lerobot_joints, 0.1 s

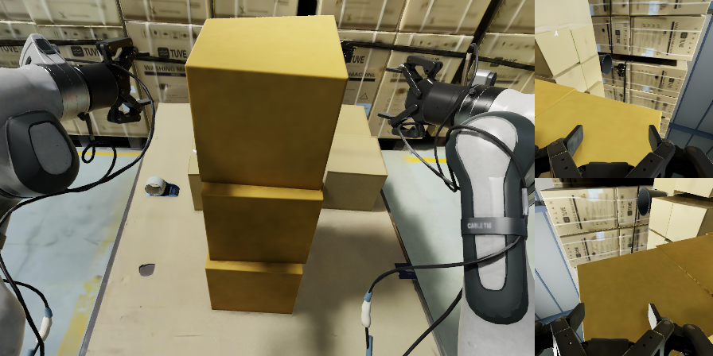R joints -11 -34 -2 -99 48 118 55, 471 -291 872, 81 49 -32, -38 2 -93, 89. L joints -8 -31 1 -99 -30 133 -69, 500 194 876, 82 -47 -32, 35 -3 94, 89. Camera -127 3 1235, 69 -7 -72, -5 -100 5
{"right_j1.pos": -11.4, "right_j2.pos": -34.0, "right_j3.pos": -2.5, "right_j4.pos": -98.8, "right_j5.pos": 48.5, "right_j6.pos": 118.0, "right_j7.pos": 54.7, "right_grip.pos": 100, "left_j1.pos": -7.7, "left_j2.pos": -31.1, "left_j3.pos": 1.0, "left_j4.pos": -98.6, "left_j5.pos": -30.0, "left_j6.pos": 133.0, "left_j7.pos": -69.4, "left_grip.pos": 100}

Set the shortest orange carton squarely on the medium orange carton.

{"done": true}
